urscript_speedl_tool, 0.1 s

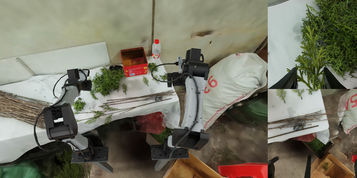R 214 629 472, -2 89 46, 100 1 2, 98. L -327 799 598, 7 74 67, 100 -1 -10, 34. Camera 938, -2 82 57, 100 3 0

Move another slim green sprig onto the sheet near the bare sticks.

speedl(in_tool([0.000, 0.000, 0.000, 0.00, 0.00, 0.00]), a=5) # right
rq_move(0) # right
speedl(in_tool([-0.038, -0.133, -0.027, 0.14, -0.05, -0.16]), a=5) # left
rq_move(255) # left
